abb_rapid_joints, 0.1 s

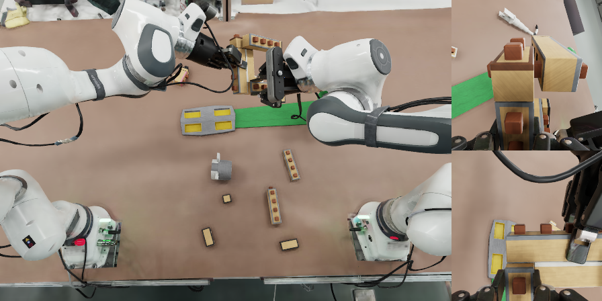R joints 50 -20 2 -145 25 166 -70, 353 -69 359, 31 59 -74, 90 6 43, 31. L joints -51 0 1 -120 -59 153 12, 413 -22 377, 7 -77 -63, -30 -62 72, 31. Camera -94 18 1032, 35 1 -94, -1 -100 -1
T_ROB_R: MoveAbsJ [49.9,-20.5,2.4,-145.4,25.3,166.3,-70.2], vmax, fine, tool0;
T_ROB_R: g_MoveTo 31.0;
T_ROB_L: MoveAbsJ [-51.0,-0.3,1.0,-120.0,-59.0,153.3,11.9], vmax, fine, tool0;
T_ROB_L: g_MoveTo 31.4;

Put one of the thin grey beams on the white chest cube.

T_ROB_R: MoveAbsJ [49.0,-21.4,3.2,-145.9,24.7,165.4,-69.5], vmax, fine, tool0;
T_ROB_R: g_MoveTo 0.1;
T_ROB_L: MoveAbsJ [-51.0,-0.1,0.9,-119.9,-59.4,153.1,12.6], vmax, fine, tool0;
T_ROB_L: g_MoveTo 0.4;
